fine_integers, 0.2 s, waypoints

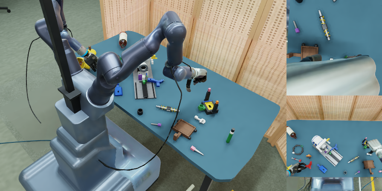R 430 -311 202, -3 17 -98, 98 19 0, 56, tips -13 84 129, -27 130 150, -30 77 98, -43 78 81, -58 81 72. L 275 244 102, 21 -96 -17, 54 26 -80, 19, tips -3 92 114, 16 110 146, 17 78 90, 32 83 76, 51 85 69. Camera -399 -758 994, 52 50 -69, 70 -71 1
43020,-31133,20199,-19074,-23153,-1684,5579,-1275,8373,12949,-2660,12954,14977,-2967,7655,9771,-4282,7825,8134,-5836,8105,7213,27524,24432,10156,4232,20249,-15866,1947,-334,9240,11428,1550,10995,14558,1683,7819,9041,3181,8330,7577,5054,8546,6852

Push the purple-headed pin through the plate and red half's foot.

43020,-31133,20199,-19074,-23150,-1685,6022,-1260,8444,12875,-2662,12933,14976,-2967,7655,9771,-4286,7824,8143,-5836,8105,7212,28311,22601,10266,2347,19747,-16556,0,-333,9236,11437,1551,10989,14556,1683,7819,9041,3181,8331,7577,5054,8546,6852
